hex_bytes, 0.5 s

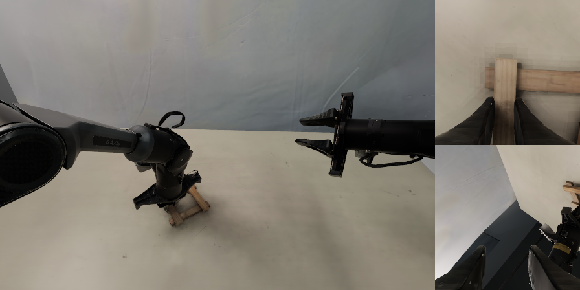R 188 273 387, -76 35 55, -25 62 -74, 40. L -118 490 367, -15 97 17, 84 3 55, 17. Camera 507, 1 63 78, 100 -2 0

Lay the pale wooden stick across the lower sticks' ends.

8008008008008008009A686484572B77F84F7E7EB8
